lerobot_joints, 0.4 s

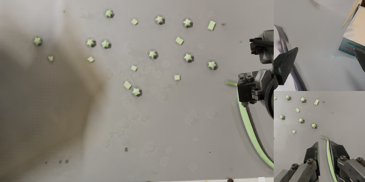R joints -107 13 41 125 89 -35 26, 331 -317 142, 39 14 -91, 21 -98 -6, 20. L joints 103 -46 -87 -86 -25 11 74, 289 580 254, 71 -39 -59, -47 -88 1, 88. Camera 146 -197 857, 21 8 -97, 3 -100 -8
{"right_j1.pos": -107.4, "right_j2.pos": 12.6, "right_j3.pos": 41.2, "right_j4.pos": 125.0, "right_j5.pos": 89.3, "right_j6.pos": -35.3, "right_j7.pos": 26.4, "right_grip.pos": 23, "left_j1.pos": 103.1, "left_j2.pos": -45.7, "left_j3.pos": -87.4, "left_j4.pos": -85.7, "left_j5.pos": -25.2, "left_j6.pos": 10.9, "left_j7.pos": 74.4, "left_grip.pos": 100}

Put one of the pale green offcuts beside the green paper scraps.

{"right_j1.pos": -47.5, "right_j2.pos": 16.6, "right_j3.pos": -15.3, "right_j4.pos": 120.4, "right_j5.pos": 107.2, "right_j6.pos": -41.6, "right_j7.pos": 46.9, "right_grip.pos": 21, "left_j1.pos": 103.1, "left_j2.pos": -45.7, "left_j3.pos": -87.4, "left_j4.pos": -85.7, "left_j5.pos": -25.2, "left_j6.pos": 10.9, "left_j7.pos": 74.4, "left_grip.pos": 100}
